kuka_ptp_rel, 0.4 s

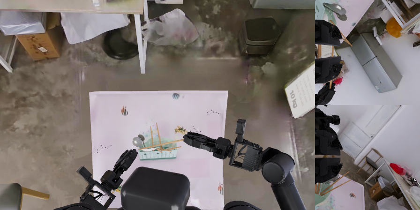R joints 18 -49 -18 -131 -95 50 19, 348 -112 369, 38 91 -16, 59 -37 -72, 5. L joints 31 71 -41 -141 78 -40 3, 308 113 301, 84 -53 -10, -21 -50 84, 25. Camera 0 -6 1359, 44 1 -90, 0 -100 -1

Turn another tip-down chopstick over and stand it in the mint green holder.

R: PTP_REL {A1 2.52, A2 5.09, A3 2.96, A4 4.05, A5 -7.91, A6 -1.54, A7 -2.57}
R: GRIP(0.0)
L: PTP_REL {A1 1.52, A2 -4.13, A3 -0.74, A4 -2.38, A5 8.45, A6 -2.93, A7 -6.10}
L: GRIP(25.7)
